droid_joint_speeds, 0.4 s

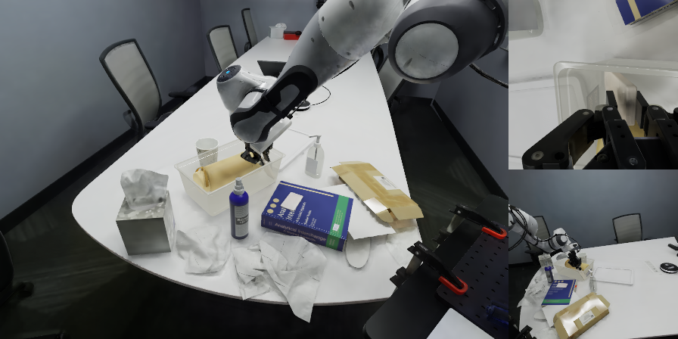R joints 21 68 -17 -68 -11 130 18, 725 49 96, 0 -40 -92, -5 92 -40, 22. Camera 133 578 614, 63 -52 -57, -62 -78 2

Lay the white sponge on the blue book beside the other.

[0.09, 0.10, -0.08, 0.13, -0.04, -0.12, 0.10, 1.00]
